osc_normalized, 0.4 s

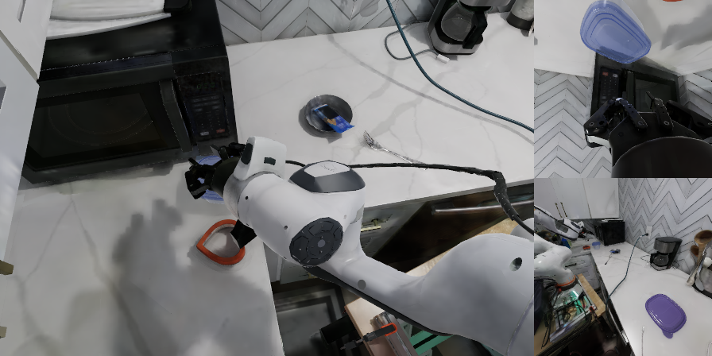R 523 -473 195, 22 -84 -50, 97 25 0, 43. Camera 560 -94 756, -20 -44 -87, -91 42 0

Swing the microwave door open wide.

[0.055, -0.234, 0.024, 0.000, 0.000, 0.000, -0.01]
